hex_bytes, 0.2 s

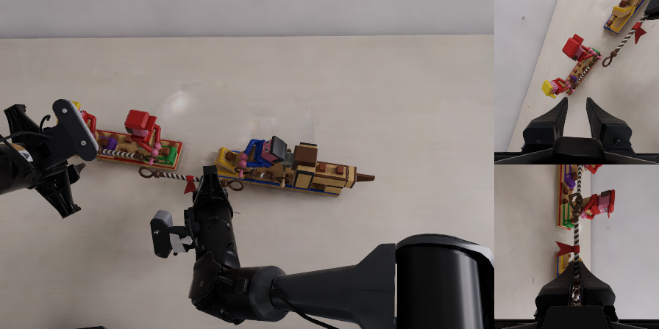R -67 585 273, -16 45 88, 3 -89 46, 7. L -274 511 286, 5 82 57, 44 49 -75, 33. Camera 698, 0 88 47, 100 0 0

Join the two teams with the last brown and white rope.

7F78098397E47FE829FFF800800800800800800A8F
